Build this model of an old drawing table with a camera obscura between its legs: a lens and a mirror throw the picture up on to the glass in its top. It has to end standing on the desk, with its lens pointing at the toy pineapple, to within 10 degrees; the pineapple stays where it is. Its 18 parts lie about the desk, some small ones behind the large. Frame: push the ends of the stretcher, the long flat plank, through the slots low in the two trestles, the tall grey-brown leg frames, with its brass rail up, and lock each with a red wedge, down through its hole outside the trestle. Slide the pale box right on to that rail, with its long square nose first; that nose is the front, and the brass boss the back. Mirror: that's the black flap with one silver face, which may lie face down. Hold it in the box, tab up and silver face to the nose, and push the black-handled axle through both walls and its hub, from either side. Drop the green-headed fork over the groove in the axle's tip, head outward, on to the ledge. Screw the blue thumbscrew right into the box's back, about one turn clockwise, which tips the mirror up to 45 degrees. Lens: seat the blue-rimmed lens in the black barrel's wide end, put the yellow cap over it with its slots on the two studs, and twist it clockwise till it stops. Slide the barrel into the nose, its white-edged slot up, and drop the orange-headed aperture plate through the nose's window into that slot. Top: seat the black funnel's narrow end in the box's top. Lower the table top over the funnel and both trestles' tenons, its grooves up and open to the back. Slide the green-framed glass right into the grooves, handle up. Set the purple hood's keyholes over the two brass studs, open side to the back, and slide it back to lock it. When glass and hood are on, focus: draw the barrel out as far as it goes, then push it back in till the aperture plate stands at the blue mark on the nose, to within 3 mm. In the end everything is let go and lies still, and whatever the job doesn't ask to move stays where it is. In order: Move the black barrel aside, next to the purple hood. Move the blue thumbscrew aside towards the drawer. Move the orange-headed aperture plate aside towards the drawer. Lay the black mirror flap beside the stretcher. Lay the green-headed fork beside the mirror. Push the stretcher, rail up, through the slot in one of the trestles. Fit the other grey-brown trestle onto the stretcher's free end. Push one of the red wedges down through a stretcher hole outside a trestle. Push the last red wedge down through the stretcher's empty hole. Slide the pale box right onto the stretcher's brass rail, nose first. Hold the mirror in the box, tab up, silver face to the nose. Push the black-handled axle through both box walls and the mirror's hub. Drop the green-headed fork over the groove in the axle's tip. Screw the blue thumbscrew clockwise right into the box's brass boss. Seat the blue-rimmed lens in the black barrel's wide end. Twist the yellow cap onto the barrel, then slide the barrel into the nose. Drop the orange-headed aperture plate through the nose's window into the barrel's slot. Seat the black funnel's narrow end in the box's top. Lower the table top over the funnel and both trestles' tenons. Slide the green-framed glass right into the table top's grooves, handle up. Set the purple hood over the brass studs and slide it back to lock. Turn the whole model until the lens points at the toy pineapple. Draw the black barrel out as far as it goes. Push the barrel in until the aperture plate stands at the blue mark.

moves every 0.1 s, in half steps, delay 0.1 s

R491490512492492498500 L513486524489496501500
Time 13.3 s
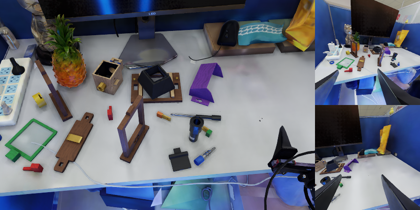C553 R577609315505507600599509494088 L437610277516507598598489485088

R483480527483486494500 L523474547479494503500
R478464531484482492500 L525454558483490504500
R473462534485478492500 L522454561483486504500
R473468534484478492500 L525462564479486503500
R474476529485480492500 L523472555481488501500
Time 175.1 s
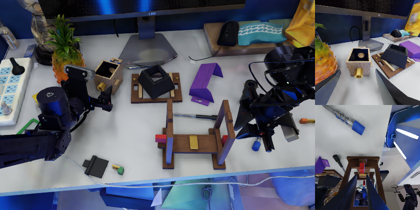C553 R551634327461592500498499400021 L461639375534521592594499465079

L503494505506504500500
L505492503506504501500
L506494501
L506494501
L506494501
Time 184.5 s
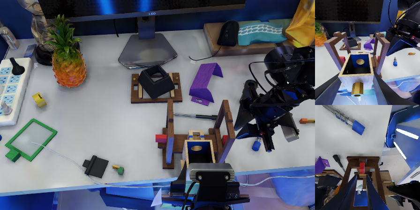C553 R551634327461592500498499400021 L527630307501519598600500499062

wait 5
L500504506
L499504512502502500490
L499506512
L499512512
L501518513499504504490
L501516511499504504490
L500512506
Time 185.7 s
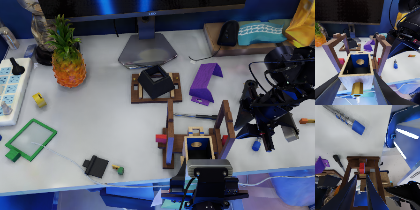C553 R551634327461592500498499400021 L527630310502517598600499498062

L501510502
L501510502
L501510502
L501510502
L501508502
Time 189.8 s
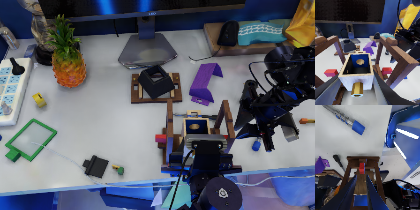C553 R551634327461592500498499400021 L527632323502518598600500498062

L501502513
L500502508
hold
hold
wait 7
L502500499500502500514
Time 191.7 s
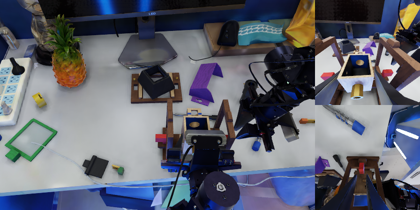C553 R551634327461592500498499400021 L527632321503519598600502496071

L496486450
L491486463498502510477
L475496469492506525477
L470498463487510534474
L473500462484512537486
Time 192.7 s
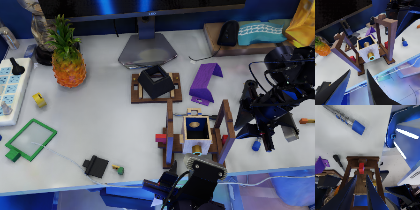C553 R551634327461592500498499400021 L516631305506537593589539478037

L451514473478518538500
L449514475479518536500
L449514475477520535500
L444516477475520533500
L441518479475520533500
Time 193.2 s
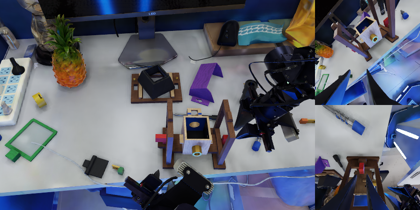C553 R551634327461592500498499400021 L504633299508554584572555458037

L441518481473522532500
L439518480474524530500
L437518482472526528500
L437520482470526528500
L436520486469528525500
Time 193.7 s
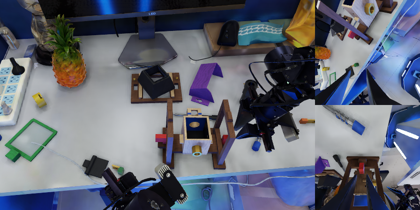C553 R551634327461592500498499400021 L490635296508571570550558436037

L434522485469528523500
L433522487468530521500
L435522488466532518500
L434520491466532514500
L437518494466534510500
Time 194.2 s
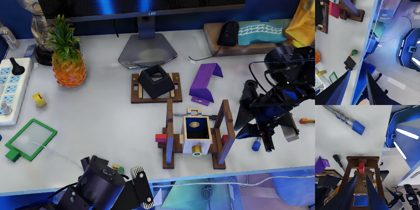C553 R551634327461592500498499400021 L472640295510588547525544414037

L439518497467534506500
L441518497467536502500
L442520502466536497500
L446520503464536495500
L451518506466534489500
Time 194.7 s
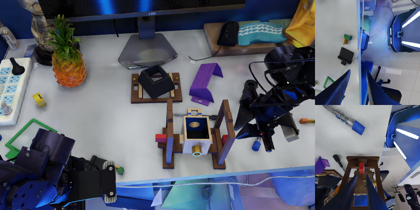C553 R551634327461592500498499400021 L459642298517595525505525403037

L455518507467534485500
L462516511468532479500
L469512515470532474500
L481510520471528468500
L488508522472526464500
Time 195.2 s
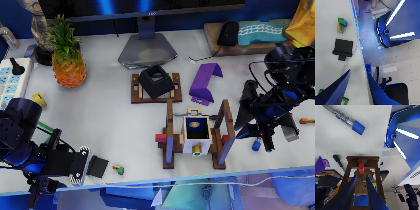C553 R551634327461592500498499400021 L448646306533594500485505401037

L500504523477522461500
L509498521481518462500
L513496514485512469500
L516494508488506474500
L517492504491504479500
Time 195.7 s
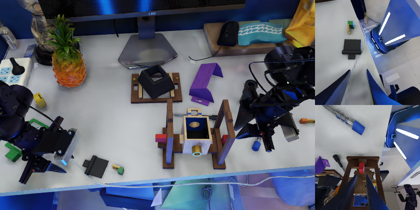C553 R551634327461592500498499400021 L448648314551585486474500404037

L517492504493502480500
L516492504492500482500
L514494503492500483500
L512494503492500483500
L512492501492500483500
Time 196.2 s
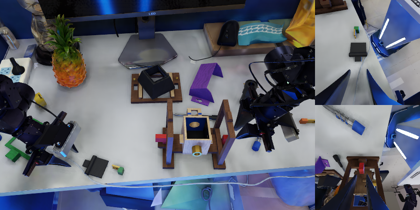C553 R551634327461592500498499400021 L450648318559579484471502404037

L511492499491500485500
L510492494492500490500
L509492490492498492500
L507492489493498494500
L506492491493498494500
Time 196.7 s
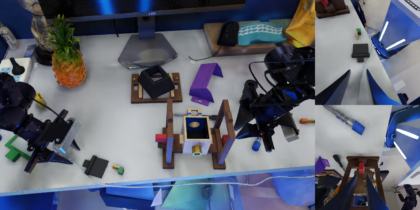C553 R551634327461592500498499400021 L451647319561577483471502404037

L506494491493498494500
L507494489493498494500
L504496493495498495500
L503498495
hold
hold
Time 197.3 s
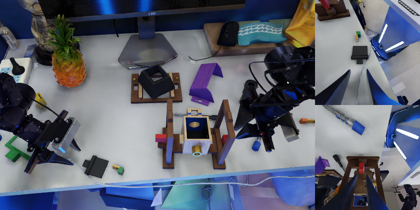C553 R551634327461592500498499400021 L451647317563575481471500404037

hold
hold
L507510498
L513518497
L517520498
L518516502
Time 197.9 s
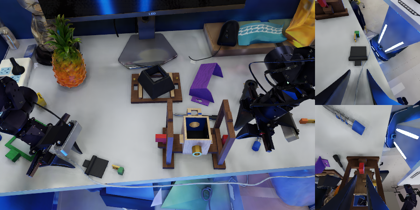C553 R551634327461592500498499400021 L453650316564575480471499404037

L514512502
L507506504
L508504502
L510506502
L512510501
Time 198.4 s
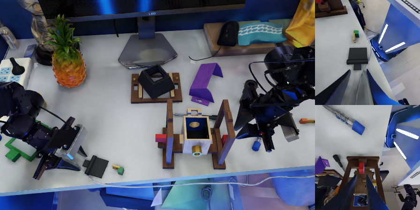C553 R551634327461592500498499400021 L455652316563575480471499404037

L512506503
L507502504502498500464
L503498505502498500464
L501496504502500500477
L501496504503500503483
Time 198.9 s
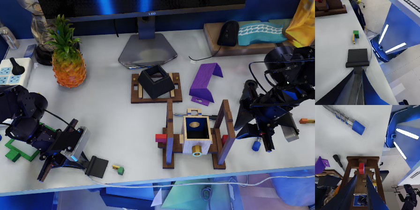C553 R551634327461592500498499400021 L456653316564575481472499404018

L501496504503500503483
L501498502501500502483
hold
hold
hold
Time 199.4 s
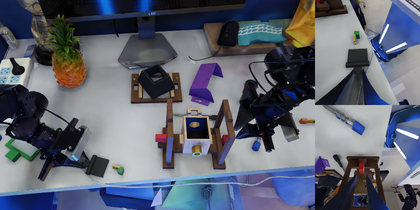C553 R551634327461592500498499400021 L457653316563575481472500404018

hold
hold
L499478496502504500490
L498454493504506499490
L491450471512518501490
L488462451520528501490
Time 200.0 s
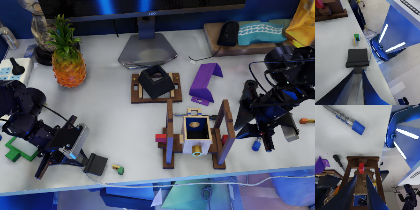C553 R551634327461592500498499400021 L456646313561577481466504406018

L488472441522536502490
L491474446524538502490
L501470447526540503490
L509466447524540502490
L523462452525540500490
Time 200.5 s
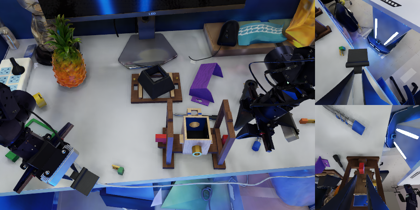C553 R551634327461592500498499400021 L455639301555581479443518420018

L528462454523540500490
L544456456519542499490
L554452458516542500490
L566450467518540502490
L570450477519538505490
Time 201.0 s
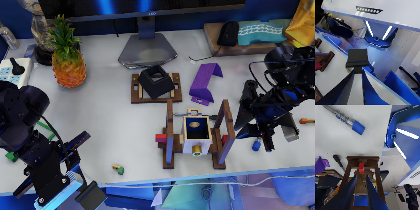C553 R551634327461592500498499400021 L467627292548585476421529446018

L561462487524532510490
L547474493528526513490
L540478504533524517490
L545478511535522517490
L548478514534520519490
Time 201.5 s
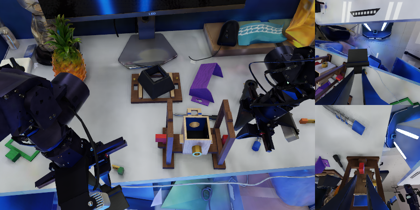C553 R551634327461592500498499400021 L480619290534593487408530474018

L549480517534518519490
L552480522536516520490
L555480526536516520490
L560482534538514520490
L561486536538512520490
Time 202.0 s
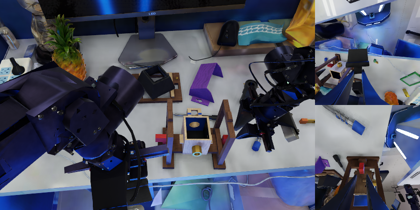C553 R551634327461592500498499400021 L495613295518598512402519498018

L564488541539508518490
L564488547539506518490
L544494538528502513490
L542496539526500511490
L547494549531500510490
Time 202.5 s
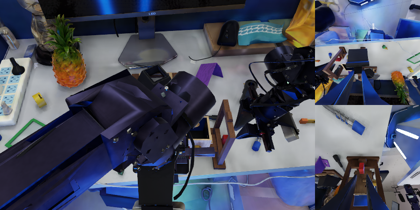C553 R551634327461592500498499400021 L507610301510594532401508506018

L546496545529500509490
L547500549529498507490
L546502561533496508490
L546504561531496508490
L539506557528496505490
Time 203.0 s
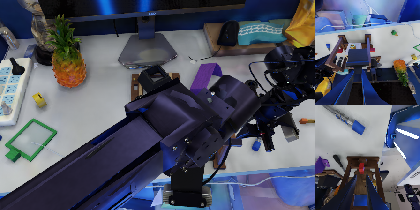C553 R551634327461592500498499400021 L518611312504586551400501506018

L530504553524496502490
L525504548522496502490
L521502540520496501490
L513500528514496502490
L510500525512496501490
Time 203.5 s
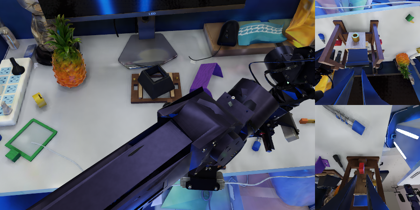C553 R551634327461592500498499400021 L524612320502578562400499504018

L508502525510496501490
L510504525511496499490
L509504523511498499490
L508502525512496501490
L506502524510496501490
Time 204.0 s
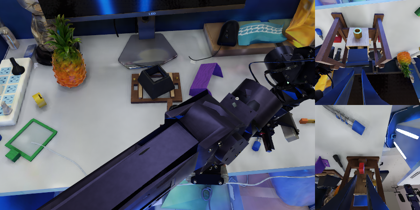C553 R551634327461592500498499400021 L526613323502575566400500503018

L505502522510496501490
L502500517508498500490
L500498515506498501490
L499500510
L498500510
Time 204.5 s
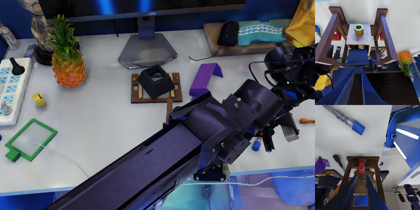C553 R551634327461592500498499400021 L527613324502574567400500502018

L496502509
L496500509
L498500508
L499502506
hold
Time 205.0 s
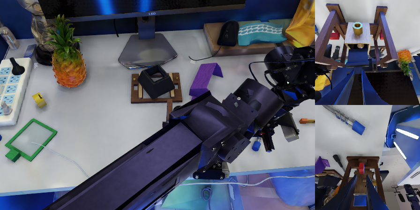C553 R551634327461592500498499400021 L526613325500573568400499502018

hold
hold
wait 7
L500502500501500502490
L501506502502500507490
L501506502
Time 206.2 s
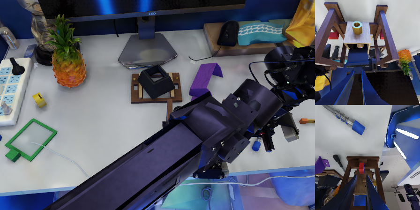C553 R551634327461592500498499400021 L526613326499572569400498501018

L500506498
L501500496
L503498497
L503496497
L503498497
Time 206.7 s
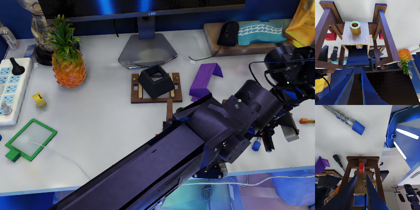C553 R551634327461592500498499400021 L526614326498572569400496501018

L503500497
hold
hold
hold
hold
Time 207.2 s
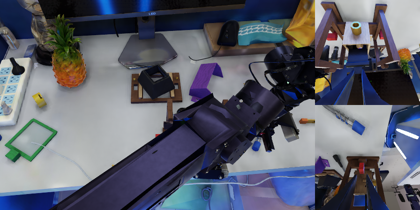C553 R551634327461592500498499400021 L526614326498572569400496502018

hold
hold
hold
hold
hold
L498500500
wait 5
L500496502
L500496502
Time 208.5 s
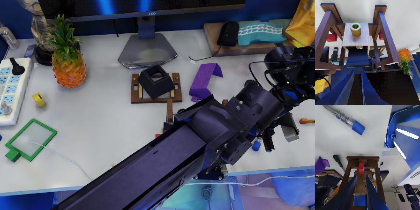C553 R551634327461592500498499400021 L526615326498572569400496502018

L500496502
L500496502
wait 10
L500510500
L500520500
L500528500
L502532500
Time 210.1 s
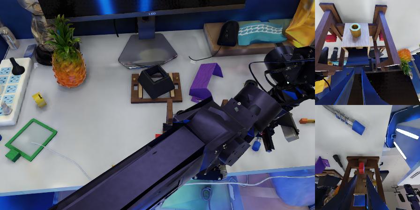C553 R551634327461592500498499400021 L526618326498572569400496501018

L502528500
L502524500
L502518500
L502514500
L502514500
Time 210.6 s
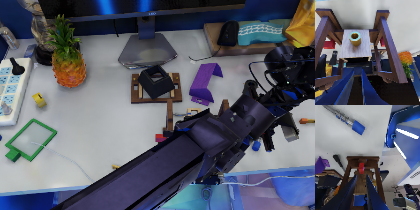C553 R551634327461592500498499400021 L526622326498572569400496501018

L500514500
L500514500
L500514500
L500518500
L500520498
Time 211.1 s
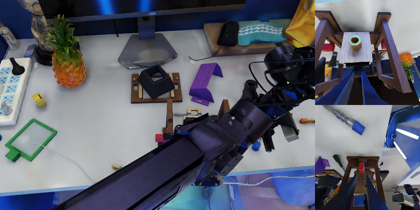C553 R551634327461592500498499400021 L526625326498572569400496501018

L500520500
L500518500
L500518500
L500520498
L500514498
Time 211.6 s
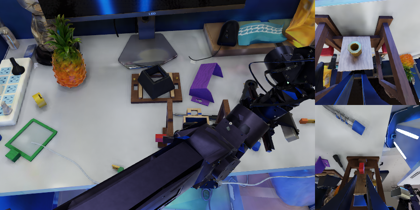C553 R551634327461592500498499400021 L526628326498572569400496501018

L500508498
L500506500
L500506500
L500506498
L500506498
L500504498
L500504498
hold
R498500531500504506500
R497500561501508511500
R497502561501510513500
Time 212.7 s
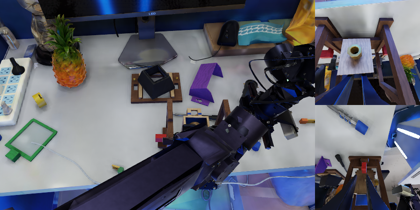C553 R551634333459591501496499400021 L526629326498572569400496501018

R493514558501510513506
R494526556501508513506
R494530554501508511500
R495526544502506509500
R495524534502506507500
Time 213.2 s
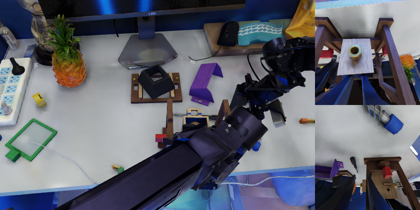C553 R550640346452588505490500401027 L526629326498572569400496502018

R497522526500504506500
R497516522500504506500
R498514518
R497512514
R497512512501502504500
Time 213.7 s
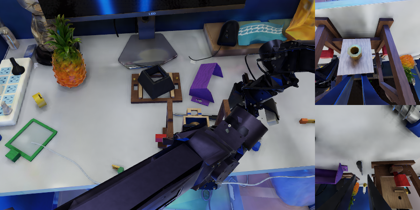C553 R550644349450587506488500401027 L526629326498572569400496502018

R497512512
R497512514501504504500
R497510512
R498504508
R499502504
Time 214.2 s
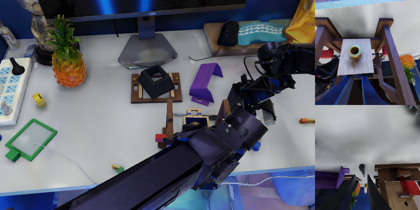C553 R550646351449586507487500401027 L526629326498572569400496502018

hold
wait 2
R491512502
R485520502
R484524500
R484520500
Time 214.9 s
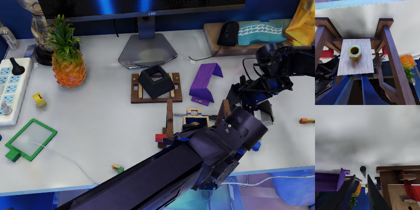C553 R548649352449585507486500401027 L526629326498572569400496502018

R490518499
R494512500
R494512499
R492512500
R490516499
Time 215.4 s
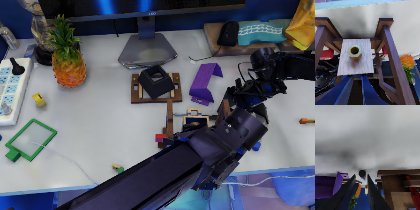C553 R546652352448585508486500401027 L526629326498572569400496502018

R492514498
R496508499500498500474
R499504498500498500474
R500502498500500500486
R500502498500500500487
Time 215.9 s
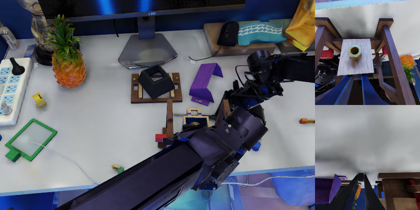C553 R545653352448585507486500401014 L526629326498572569400496502018

R499502498500500500487
hold
hold
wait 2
R508476502499500496490
R514450503500500494490
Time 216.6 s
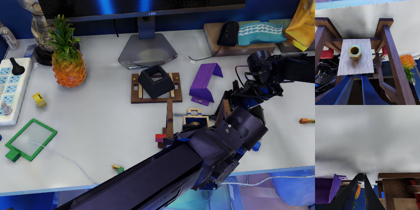C553 R546652352449586507486499401014 L526629326498572569400496502018

R541424517507504481490
R564412531512506470490
R585412530512508462490
R590414521510506459490
R594414503506502460490
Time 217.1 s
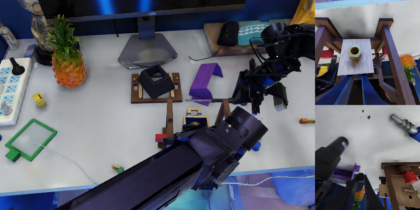C553 R560635357470594515483510402014 L526629326498572569400496502018

R596412496504498462490
R594418470495490470490
R589426450489482477490
R563458429487482493490
R536484423488484507490
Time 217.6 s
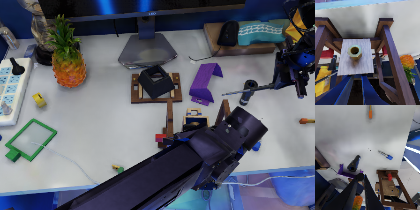C553 R581618348489599509492508401014 L526629326498572569400496502018

R516498428490488516490
R495514437494492525490
R478526441496494532490
R473526458498496531490
R469526467502496532490
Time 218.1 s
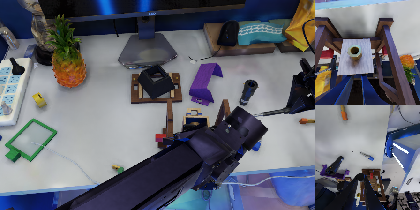C553 R580624334472596501496499400014 L526629326498572569400496502018

R466526473503496530490
R465526475503498530490
R476512488505498520490
R481508493504500517490
R481508495504500517490
